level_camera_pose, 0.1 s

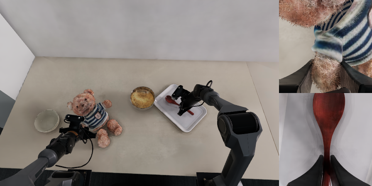R 225 842 387, -17 98 12, 61 1 79, 9. L -282 793 252, 1 83 55, 99 9 -14, 33. Camera 868, -1 87 49, 100 1 0
R556710347483598512561501579009 L429698313501583555599509486033

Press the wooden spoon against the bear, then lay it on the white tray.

R556710346482598511561502580000 L429699312501584554598509485000
